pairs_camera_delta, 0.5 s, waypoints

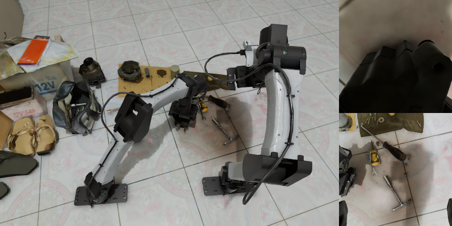R 252 -107 678, -2 5 100, 100 -7 3, 98. L 60 28 921, -1 55 83, 96 23 -14, 72. Camera 835, -1 -54 -84

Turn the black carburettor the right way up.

R: position x=-36 y=+12 z=+34 rotation rx=-12.9 ry=-13.5 rz=+17.4 | L: position x=-7 y=-26 z=-36 rotation rx=+3.4 ry=+4.9 rz=-0.5 grip=-42
